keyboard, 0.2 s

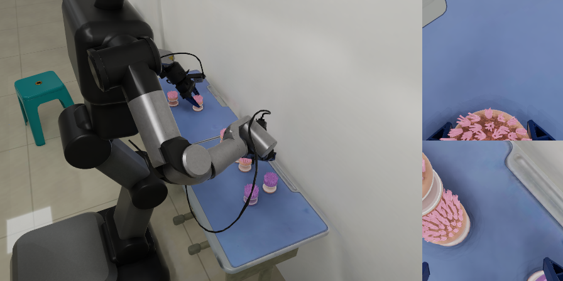R 164 874 899, 15 82 55, 97 0 -26, 75. L -67 959 1381, 57 82 -11, -19 0 -98, 50. Camera 997, 0 66 75, 100 0 0

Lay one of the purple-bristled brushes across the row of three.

R> d13 f10 s29 e14 L> r11 s2 x12
